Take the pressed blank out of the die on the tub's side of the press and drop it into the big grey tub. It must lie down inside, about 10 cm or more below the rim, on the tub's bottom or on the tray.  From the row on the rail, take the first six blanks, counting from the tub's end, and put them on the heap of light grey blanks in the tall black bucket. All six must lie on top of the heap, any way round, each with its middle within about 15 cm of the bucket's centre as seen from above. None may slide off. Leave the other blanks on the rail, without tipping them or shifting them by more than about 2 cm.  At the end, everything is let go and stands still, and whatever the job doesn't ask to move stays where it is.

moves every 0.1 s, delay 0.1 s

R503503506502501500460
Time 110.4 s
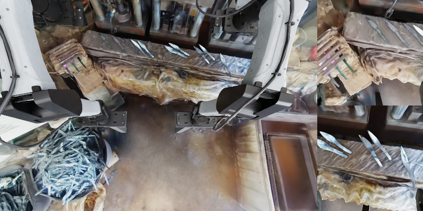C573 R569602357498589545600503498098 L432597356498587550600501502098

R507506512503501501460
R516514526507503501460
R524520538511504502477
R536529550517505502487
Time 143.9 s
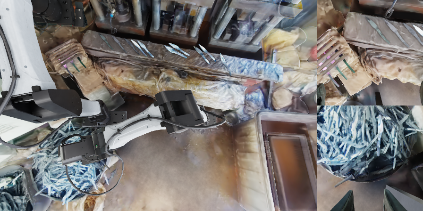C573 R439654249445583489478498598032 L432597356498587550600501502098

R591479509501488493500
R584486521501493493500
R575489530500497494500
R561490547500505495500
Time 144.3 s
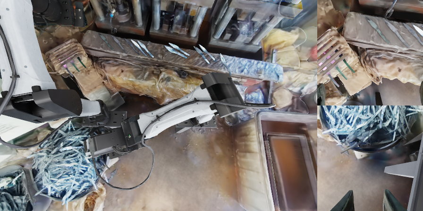C573 R463648255449585487472499596032 L432597356498587550600501502098

R553491561500511494500
R550490569500517495500
R553492569500519494500
R561496565500521494500
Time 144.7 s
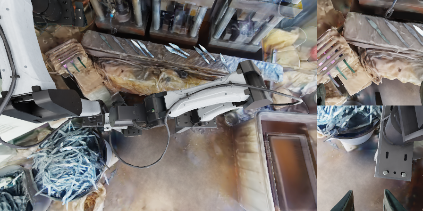C573 R476643279448585497494499600032 L432597356498587550600501502098

R564499561499522493500
R563504559498522493500
R559506559498523493500
R553508560497522494500
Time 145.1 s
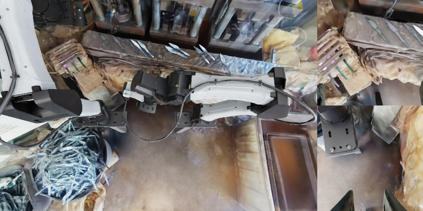C573 R491640304451586514526499597032 L432597356498587550600501502098

R547507560496521495500
R547506559496520496500
R547504556497518497500
R550500552497517499500
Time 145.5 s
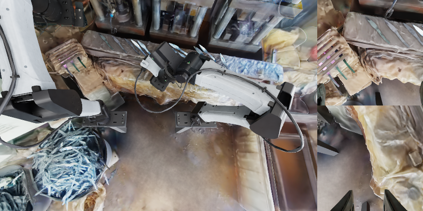C573 R507642329462588528557499582032 L432597356498587550600501502098

R551496550499516501500
R556494544500515502500
R560495538500515503500
R564494531501515503500
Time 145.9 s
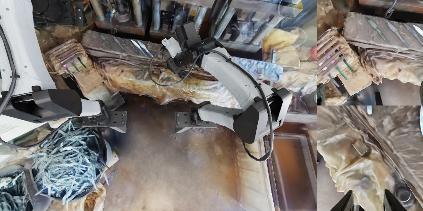C573 R529642349472589537578499562032 L432597356498587550600501502098

R565493526502514503500
R567493519502512501500
R569494514501510500500
R571496505498506498500
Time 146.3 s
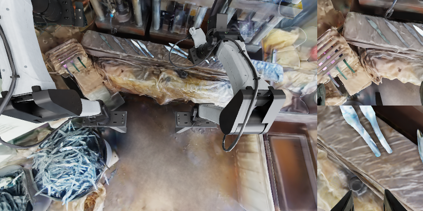C573 R555641359483588544592498540032 L432597356498587550600501502098

R571498497496503497500
R569500486493499496500
R567501479492497497500
R557502474492495498500
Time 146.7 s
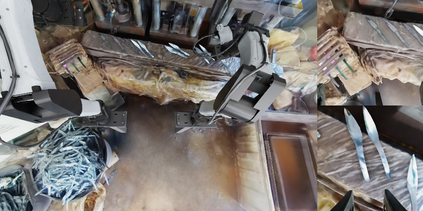C573 R585641359495591541596493527032 L432597356498587550600501502098

R547503471492494500500
R527502475494493502500
R513501480495492503500
R497499487497492504500
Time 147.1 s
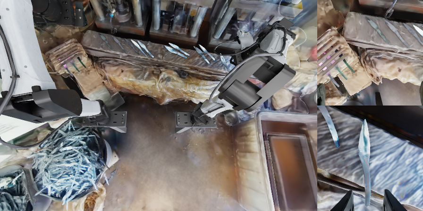C573 R603642353499594535596491525032 L432597356498587550600501502098

R490498492499493504500
R486498494499494505500
R487498496500495505500
R486498496500496505500
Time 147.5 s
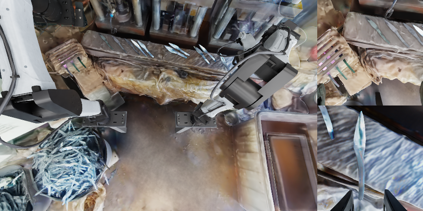C573 R604643352499594534595491529032 L432597356498587550600501502098

R487498497500497505500
R489498497500497504500
R492498498500498503500
R495497499
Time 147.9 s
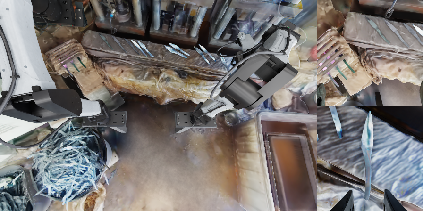C573 R601643351494594533595495531032 L432597356498587550600501502098

R498497500
R500498500
R501498500
hold
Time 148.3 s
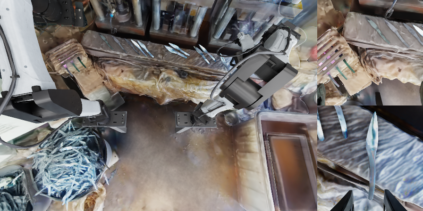C573 R600642351493594533595496532032 L432597356498587550600501502098

hold
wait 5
R501505503
R501510505
R501520508500499500500
